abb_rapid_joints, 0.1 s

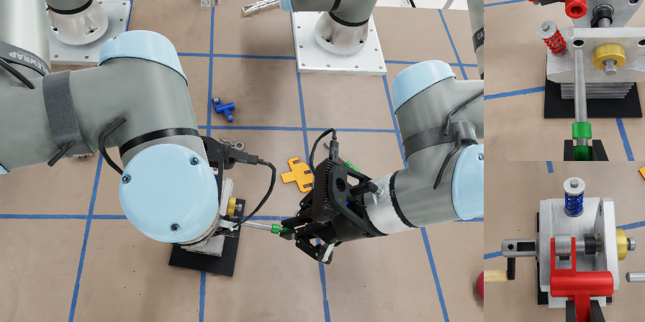R joints 107 -45 42 -73 -84 -152, 647 -8 218, -28 6 -96, 19 98 0, 12. L joints -86 -117 -82 -80 58 107, 645 141 185, -11 -56 -82, -98 18 1, 16. Camera 866 18 799, -50 6 -87, 2 100 6
T_ROB_R: MoveAbsJ [107.4,-45.4,42.4,-72.6,-83.9,-152.5], vmax, fine, tool0;
T_ROB_R: g_MoveTo 12.1;
T_ROB_L: MoveAbsJ [-85.9,-117.4,-82.5,-79.6,57.6,106.8], vmax, fine, tool0;
T_ROB_L: g_MoveTo 15.8;

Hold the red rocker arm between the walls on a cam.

T_ROB_R: MoveAbsJ [107.4,-45.2,42.3,-72.8,-83.9,-152.6], vmax, fine, tool0;
T_ROB_R: g_MoveTo 0.2;
T_ROB_L: g_MoveTo 4.4;
